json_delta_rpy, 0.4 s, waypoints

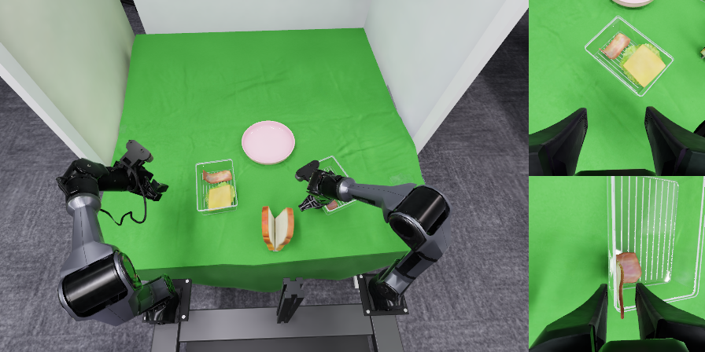R 277 -179 85, 28 -23 -93, 36 -88 32, 26. L 287 312 231, 42 -38 -82, -67 -75 0, 55. Camera -140 28 933, 52 -2 -86, -5 -100 -1

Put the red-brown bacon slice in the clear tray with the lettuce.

{"right": {"position": {"x": -0.1, "y": 0.1, "z": -1.5}, "rotation": {"roll": 0.0, "pitch": 0.1, "yaw": -0.1}, "grip": 0.24}, "left": {"position": {"x": 0.0, "y": -0.1, "z": 0.0}, "rotation": {"roll": 0.0, "pitch": 0.1, "yaw": 0.0}, "grip": 0.54}}
